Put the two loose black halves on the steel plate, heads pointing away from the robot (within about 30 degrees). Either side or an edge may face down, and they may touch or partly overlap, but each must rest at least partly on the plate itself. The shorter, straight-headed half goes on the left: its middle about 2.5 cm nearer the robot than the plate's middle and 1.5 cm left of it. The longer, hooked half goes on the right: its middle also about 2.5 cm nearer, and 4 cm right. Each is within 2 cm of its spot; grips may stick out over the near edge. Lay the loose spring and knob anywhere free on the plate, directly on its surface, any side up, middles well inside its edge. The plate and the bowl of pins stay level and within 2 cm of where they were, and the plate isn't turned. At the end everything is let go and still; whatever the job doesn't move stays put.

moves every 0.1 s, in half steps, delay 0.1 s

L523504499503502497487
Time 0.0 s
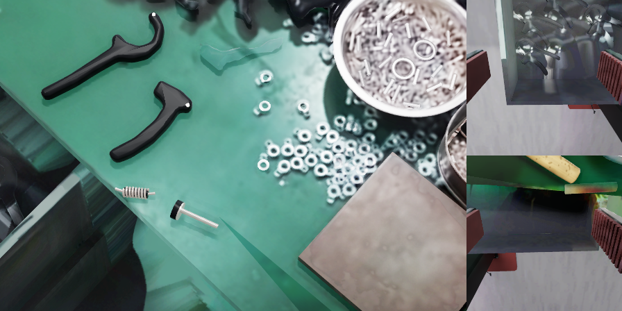C569 R563681227501600499575499434087e552649175 L383679363503600498576497435086e336651351

R497502497 L544508499506502495487
R497502497 L581516493516504488461e500496503
L611522490524506482472e502500496
L624524490530512476475
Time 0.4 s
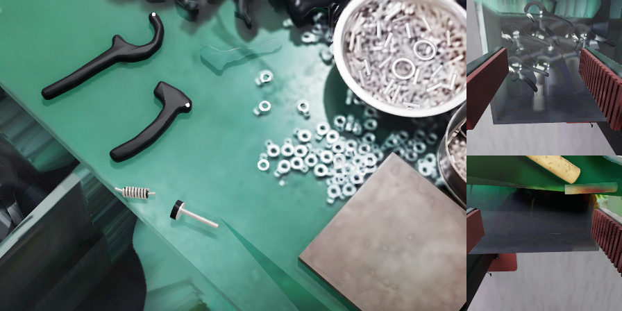C569 R563681227501600499575499434087e552649175 L400682361512599509573497432042e337652349

L627524490533512471494
L627524490535512467500
L625526489535514467500
L627528487533514468500
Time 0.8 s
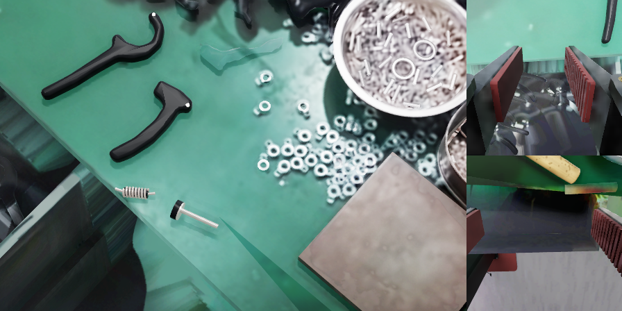C569 R563681227501600499575499434087e552649175 L429686359537588530565498424037e335657343

L626530486529512469500e480532453
L616530489523510475500e495530454
L608534490518508479500
L570536495511504488500
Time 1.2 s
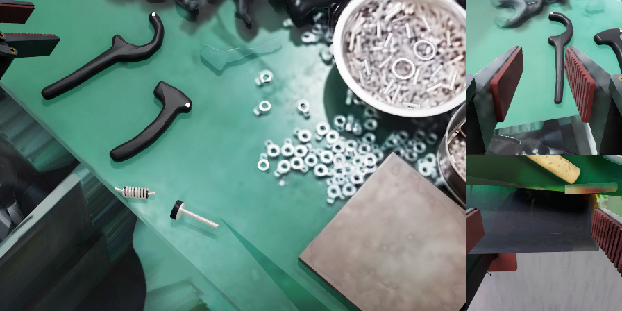C569 R563681227501600499575499434087e552649175 L455691355557571540559498419037e333662336

L536534498506502495500
L512520505
L501508507
L498502507
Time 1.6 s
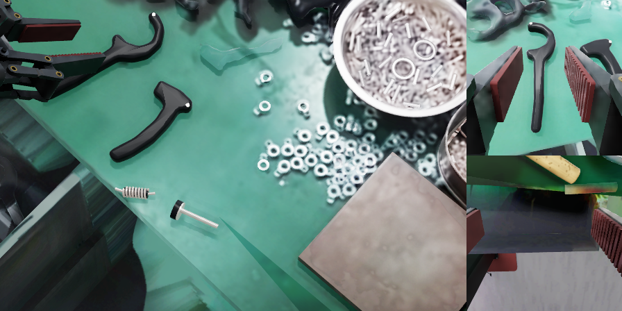C569 R563681227501600499575499434087e552649175 L460696354559569541558499418037e333663333

L498500507
L498500507
L497500505
L498500504
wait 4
L495520504
L492538507501498502500
L493550504
L496552501
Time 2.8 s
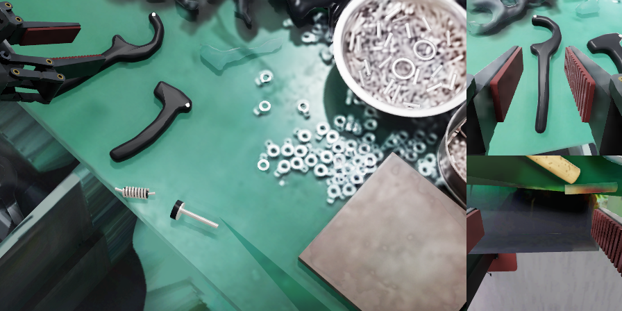C569 R563681227501600499575499434087e552649175 L459702356559569543559500419037e331664332

L496540501
L497526500
L499512498
L499504498
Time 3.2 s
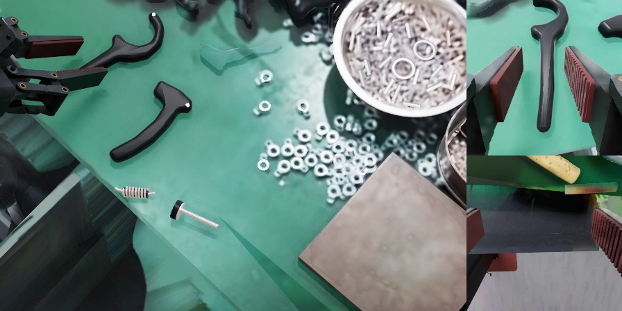C569 R563681227501600499575499434087e552649175 L458708356558569543559500419037e328664331

hold
hold
L502504499
L500508494
L500508494499500498486
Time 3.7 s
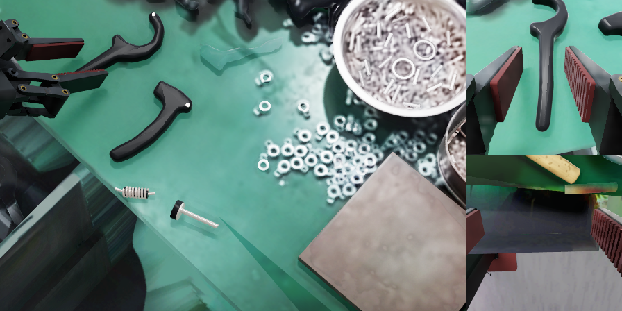C569 R563681227501600499575499434087e552649175 L458708356558569543559500419037e328664330

L499506496499500498486
L499504498500500500469
L500502500500500500479
L500500500500500500488
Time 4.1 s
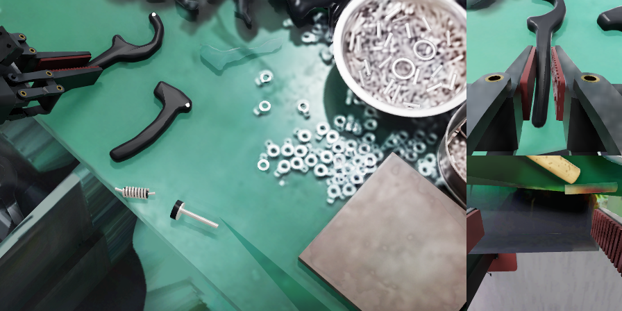C569 R563681227501600499575499434087e552649175 L458709355559569542559499419013e327665330

L500500500500500500488
L500500500500500500488
L500482500
L500466500
L500460500
L501458502
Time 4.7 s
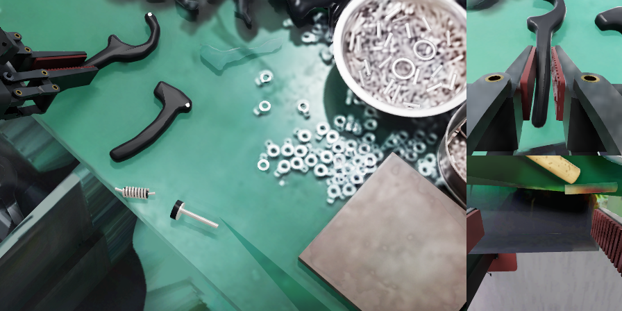C569 R563681227501600499575499434087e552649175 L457705354558570542559499419013e328665330

L501474502
L501492502
hold
hold
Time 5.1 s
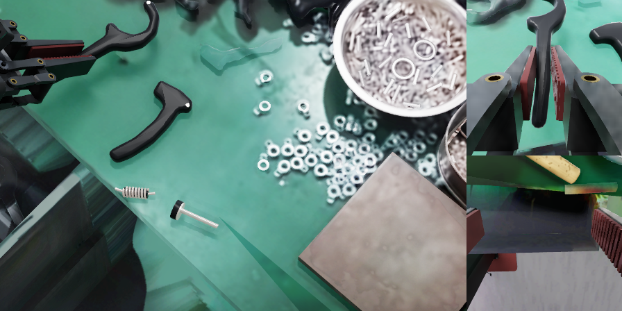C569 R563681227501600499575499434087e552649175 L457702355558570542559499419013e332664331

L518494487501502502490
L536488474
L566478448
L588474431499504498490
L602476419
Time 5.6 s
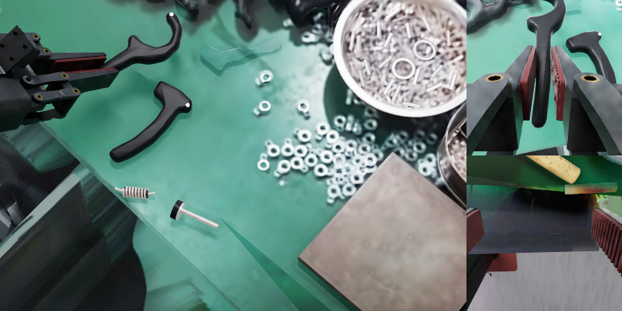C569 R563681227501600499575499434087e552649175 L469699346559570542558500418013e344664328

L605480416499504498490
L608488414500506500490
L608494414
L606496415499506498490
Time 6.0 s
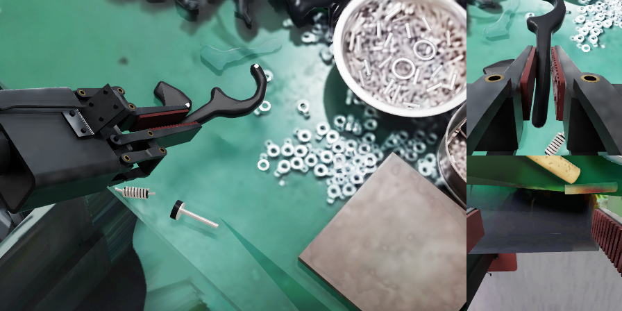C569 R563681227501600499575499434087e552649175 L490697329559570540556500417013e366661321

L605496413499506498490e597454474
L605498416500504500490e601442476
L605496419503506500490
L606496418
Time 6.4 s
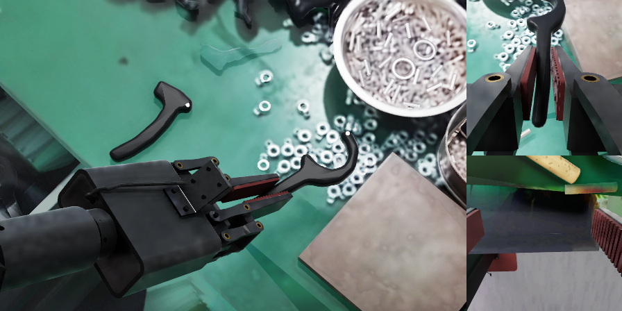C569 R563681227501600499575499434087e552649175 L512697312561570537553499415013e387651312

L605494413500506500490e590424442
L597506420e583418440
L594514428
L563532453
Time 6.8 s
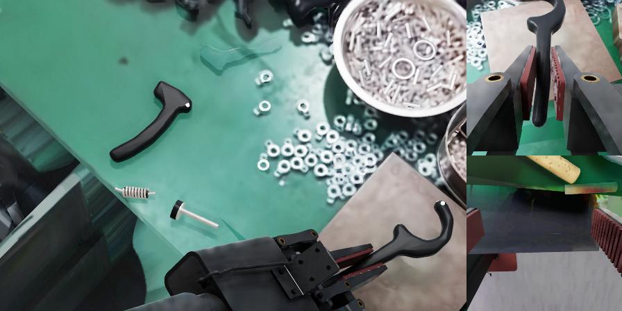C569 R563681227501600499575499434087e552649175 L532701293561571534552497414013e403637301

L540534479506504498490
L519528497
L507516502
L503508503500500500514
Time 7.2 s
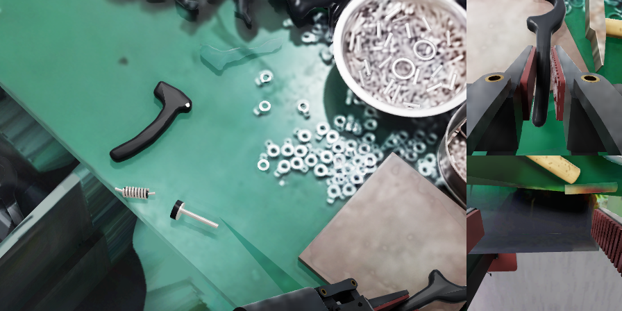C569 R563681227501600499575499434087e552649175 L538706290563570535550498413013e410626294

L501504502500500500511
L501500502500500500510
hold
hold
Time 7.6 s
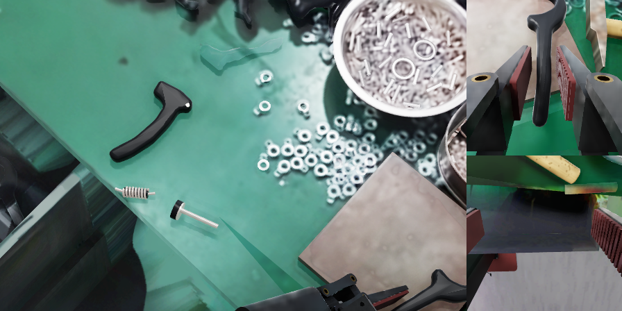C569 R563681227501600499575499434087e552649175 L538707290563570535550498414021e410625295

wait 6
L500478500
L497456500
L476448518500498500506
L454448535498496501506
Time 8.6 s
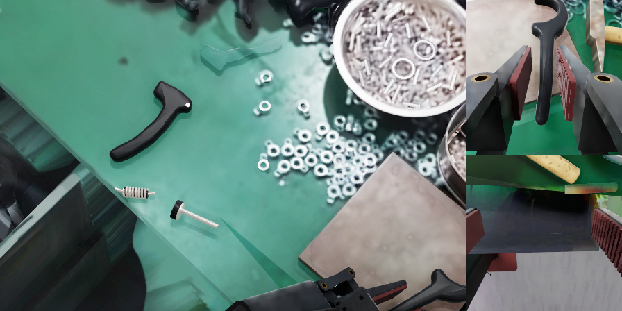C569 R563681227501600499575499434087e552649175 L535701291562570535551498414023e410623302

L422464557498494504513e482476616
L400480574497492505511e466484625
L391492579497494508509
L390500580495492510500
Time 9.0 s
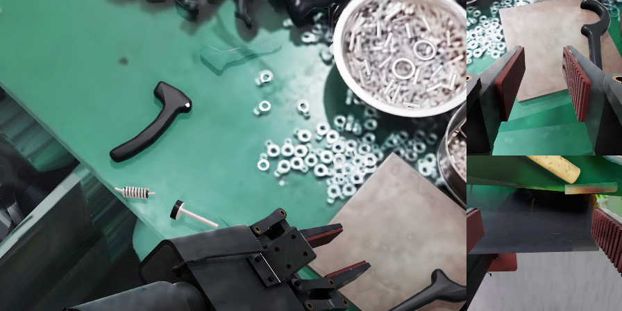C569 R563681227501600499575499434087e552649175 L517695305557573537555499417035e404620324

L391500582495488510500
L391500582495488510500
L390502580497490508500e424522577
L390502580495490507500e417526572
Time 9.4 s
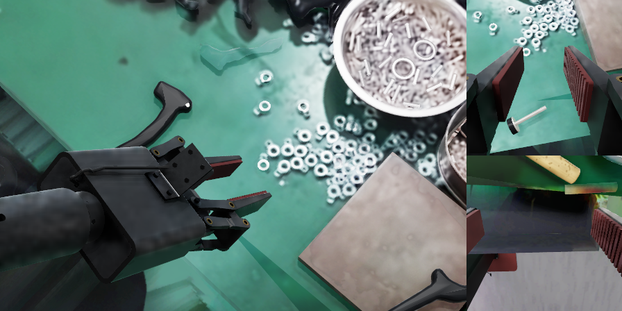C569 R563681227501600499575499434087e552649175 L494694321550578538561500421035e391622342

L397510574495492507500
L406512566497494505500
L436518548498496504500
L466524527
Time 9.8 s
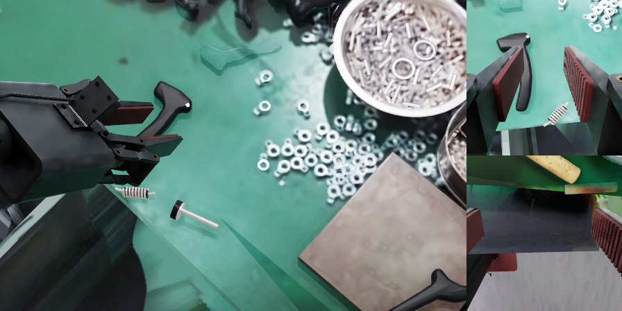C569 R563681227501600499575499434087e552649175 L476697335545581539565500424035e378625353

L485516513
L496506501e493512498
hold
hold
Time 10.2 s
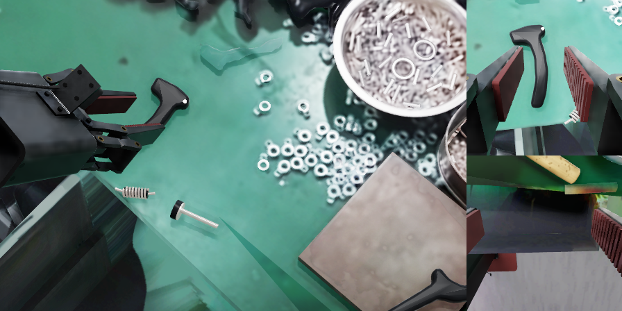C569 R563681227501600499575499434087e552649175 L474699336545581538565500424035e374626355

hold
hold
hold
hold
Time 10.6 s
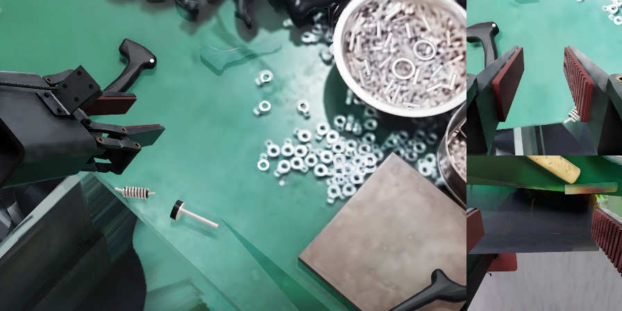C569 R563681227501600499575499434087e552649175 L474699336545581538565500424035e374627354

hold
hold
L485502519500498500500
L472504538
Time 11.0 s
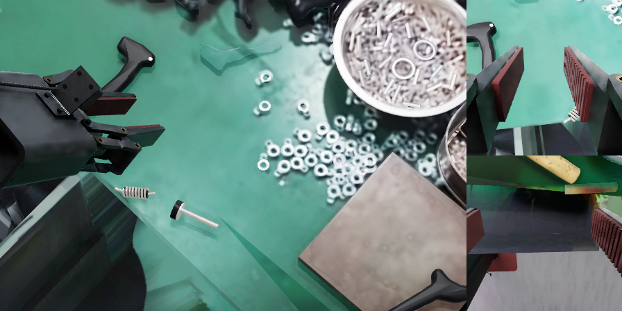C569 R563681227501600499575499434087e552649175 L473699336545581538565500424035e371626356

L458512561499496498500
L450520573
L463540551
L481556524501496502500e471532494
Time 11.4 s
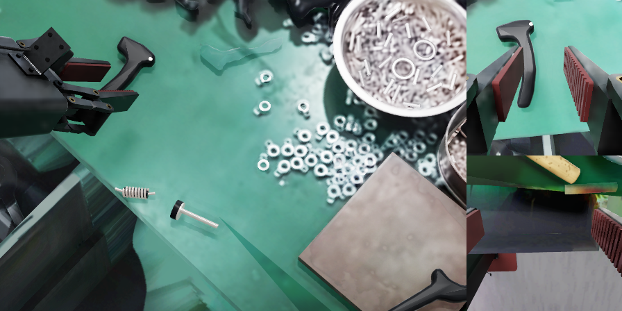C569 R563681227501600499575499434087e552649175 L466703349545580539567499425035e362627360

L492546507e488534486
L496532498
L499516498500500500464
L501504502500500500464
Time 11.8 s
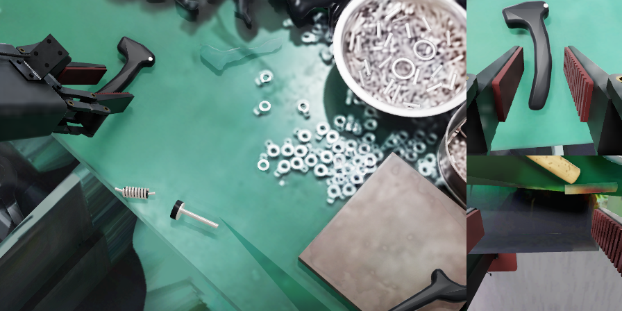C569 R563681227501600499575499434087e552649175 L465710349544581539567500426024e359631359

L500502500500500500476
L500500500500500500485
L500500500500500500485
L500500500500500500485
L500482500
L500464500
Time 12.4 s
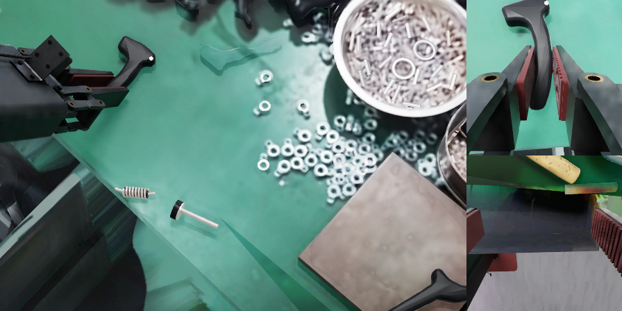C569 R563681227501600499575499434087e552649175 L464710349543581539567500426015e359631359

L498460501
L501458502
L501476502
L501492502e496506498
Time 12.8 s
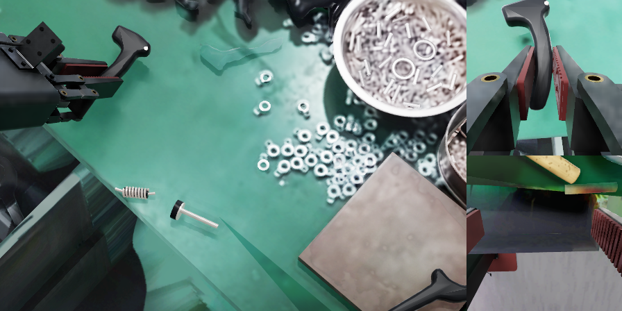C569 R563681227501600499575499434087e552649175 L464703349544581539567500426015e359629360

hold
hold
hold
hold
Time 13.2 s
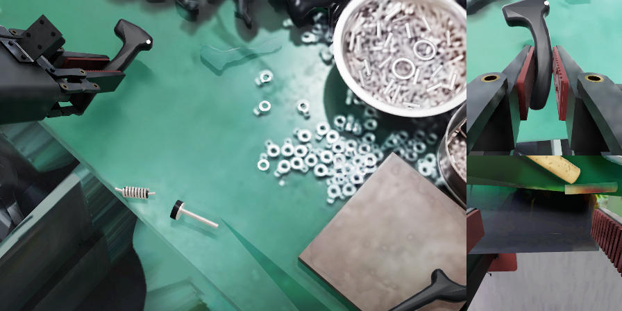C569 R563681227501600499575499434087e552649175 L465701350544581539567499426015e361629359

hold
L515494487500502500490
L531490475
L560482453498504501490
L584476435498508501490
L599478424499510498490
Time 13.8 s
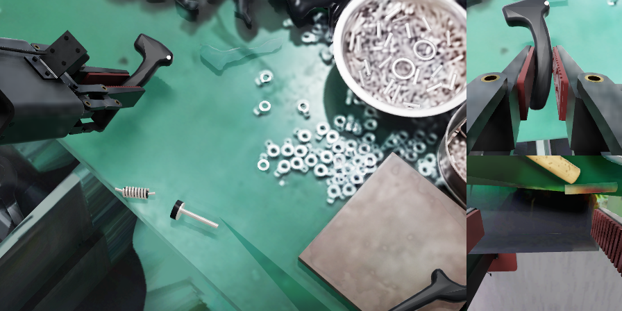C569 R563681227501600499575499434087e552649175 L475699341544582538565500424015e371629354

L602484422500508497490e588504436
L602490419502510499490e584504429
L601496415500512500490
L602496419499510498490
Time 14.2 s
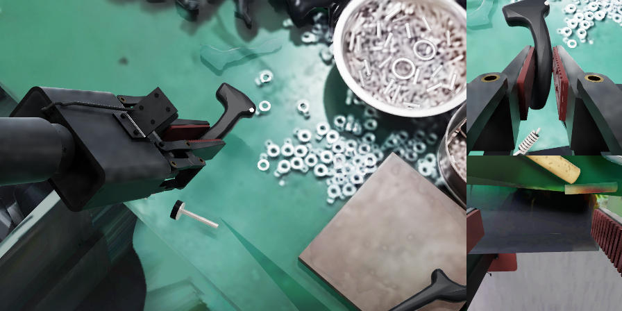C569 R563681227501600499575499434087e552649175 L496697326547581535559500419015e388628341

L602498422499508498490
L602500422500508500490
L602500419500510500490
L593510424500508500490
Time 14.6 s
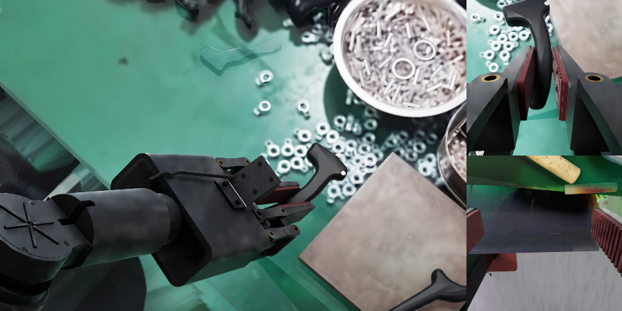C569 R563681227501600499575499434087e552649175 L517698310549581531554500416015e403624323

L586522428
L556536454
L527544471
L509536486
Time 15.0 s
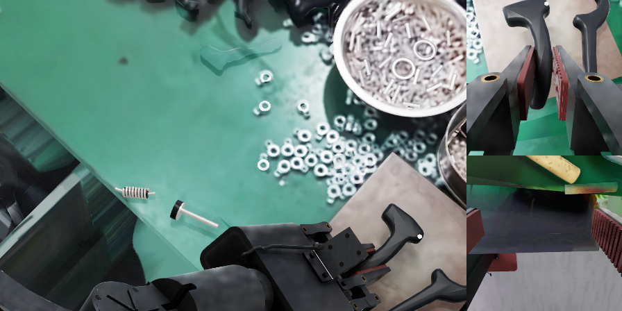C569 R563681227501600499575499434087e552649175 L530703299551581530552499415015e410622305

L500526494
L500512500500502500514e501494504
L500504500500502500511e502490509
L500500503500500500510
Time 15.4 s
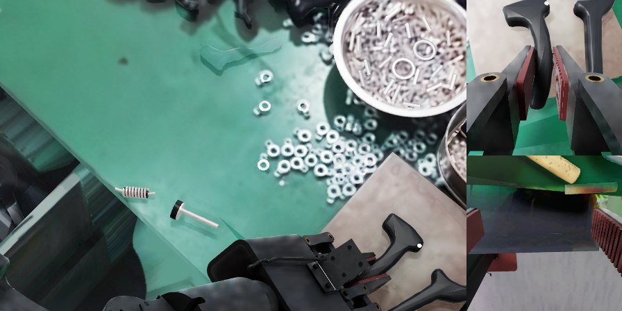C569 R563681227501600499575499434087e552649175 L530707299550581530551500414022e411623303

hold
hold
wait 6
L500478500
L500454500
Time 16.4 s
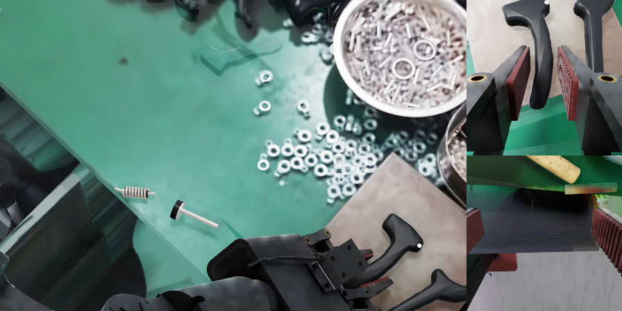C569 R563681227501600499575499434087e552649175 L529707299550581530552500414024e410622307

L471446509500518500500
L443448520500534500500
L420464533499554498500
L408482535499568498500e383502682
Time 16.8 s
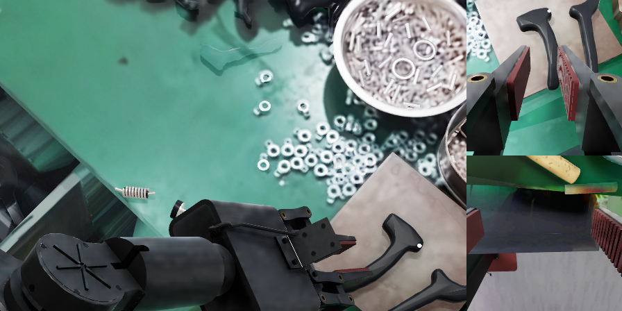C569 R563681227501600499575499434087e552649175 L520695301557581517527501404024e401619328

L403494545499570498500e372492657
L406500550498568501500
L405506546497564500500
L403510547497558500500
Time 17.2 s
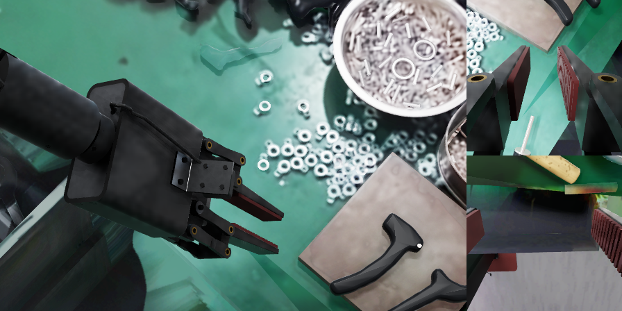C569 R563681227501600499575499434087e552649175 L500696307557581485472502404024e379618355

L432520535496532501500
L462526523496508501500e461514513
L484518506e483518502
L496506501
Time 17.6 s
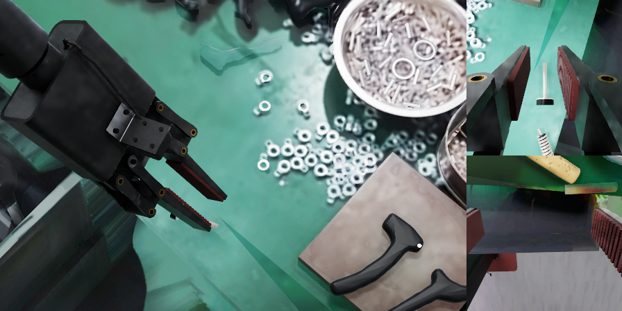C569 R563681227501600499575499434087e552649175 L490701312553581475457500410024e367617363

hold
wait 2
L506514500
L507528499
L504538499
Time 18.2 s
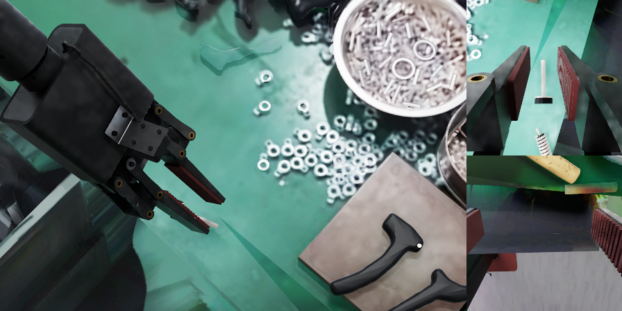C569 R563681227501600499575499434087e552649175 L491702312554581475457500410024e366619362

L499542498
L499532498
L499520498
L500508500500500500476
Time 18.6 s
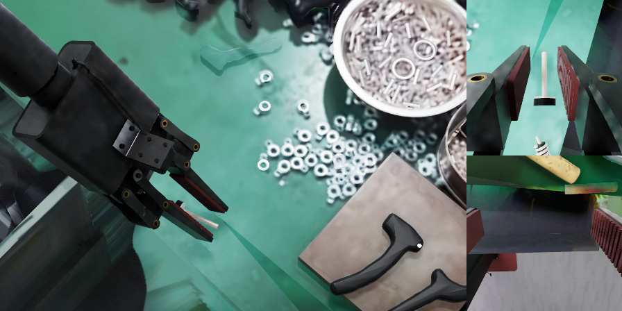C569 R563681227501600499575499434087e552649175 L491708312554581475457500410024e367621361

L500504500500500500476
L500502500500500500486
hold
hold
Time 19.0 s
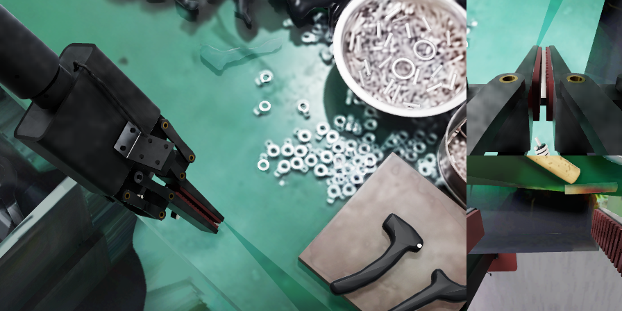C569 R563681227501600499575499434087e552649175 L491709312554581475457500410003e367621361

hold
L499484498
L499466498
L501458502
L503456503
L501474502
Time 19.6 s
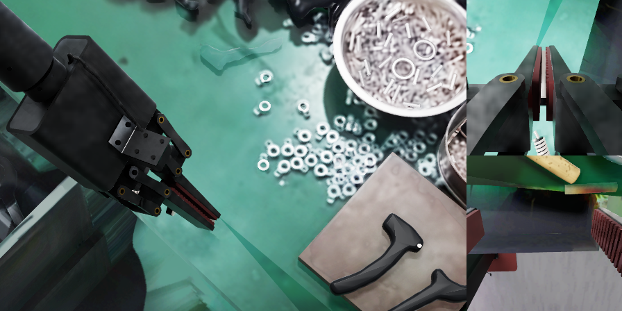C569 R563681227501600499575499434087e552649175 L490703312553581475457500410003e367620362

L501492502e499506498
L500498500e497508497
L503496500
hold
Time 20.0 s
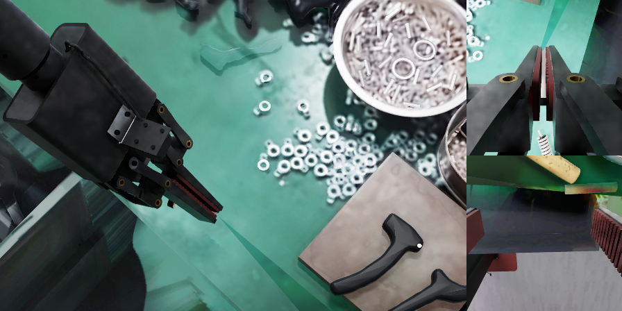C569 R563681227501600499575499434087e552649175 L491701312553581475457500410003e367619362

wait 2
L517490498498488501497
L536482495498478501497
L559478491502460499497
L573476492502442499497
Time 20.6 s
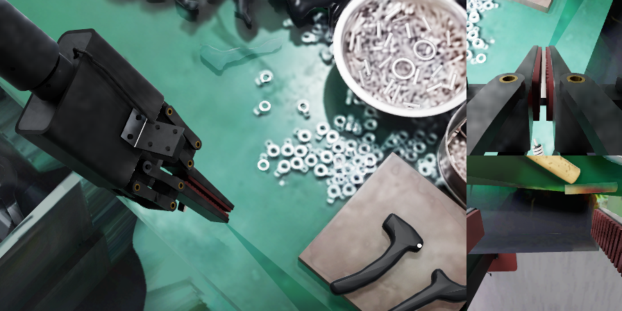C569 R563681227501600499575499434087e552649175 L497699313556581485478497403003e373620357

L575482488504440499497
L571488481504440499497
L571494481504440499497e602520389
L572496479503440500497e604510367
